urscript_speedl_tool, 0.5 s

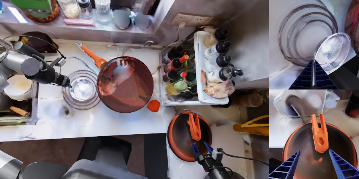R 524 766 -202, -1 71 71, 100 0 2, 73. L -209 809 120, 41 90 -11, 88 -43 -21, 6. Camera 910, 18 97 13, 98 -18 0

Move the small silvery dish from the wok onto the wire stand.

speedl(in_tool([0.000, 0.000, 0.000, 0.00, 0.00, 0.00]), a=5) # right
rq_move(72) # right
speedl(in_tool([0.000, -0.012, 0.023, 0.00, 0.00, 0.00]), a=5) # left
rq_move(255) # left
